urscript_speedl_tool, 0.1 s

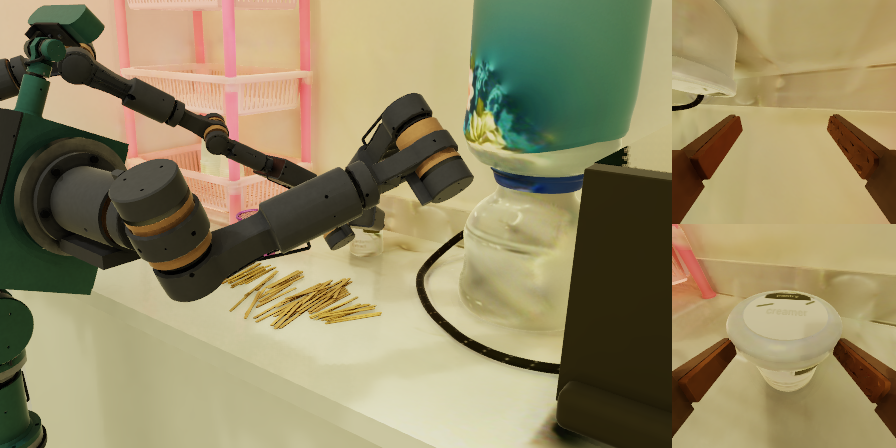R 54 420 1330, 30 39 87, 94 0 -33, 70. L -35 377 1434, 78 48 41, -51 9 86, 61. Camera 507, 0 31 95, 100 0 0

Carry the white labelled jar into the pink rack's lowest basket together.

speedl(in_tool([0.000, 0.000, 0.000, 0.00, 0.00, 0.00]), a=5) # right
rq_move(149) # right
speedl(in_tool([0.050, -0.015, 0.127, 0.00, 0.00, 0.00]), a=5) # left
rq_move(44) # left
